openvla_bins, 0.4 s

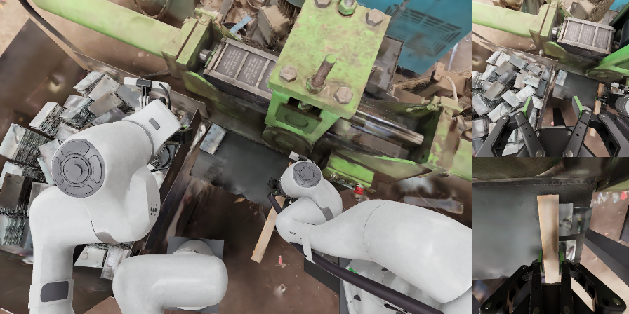R 176 129 979, 1 25 97, 91 39 -11, 35. L -170 -71 646, 5 -26 96, 99 10 -3, 88. Camera 996, 0 -25 -97

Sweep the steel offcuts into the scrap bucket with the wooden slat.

139 135 126 129 128 125 59 128 128 128 128 128 128 255
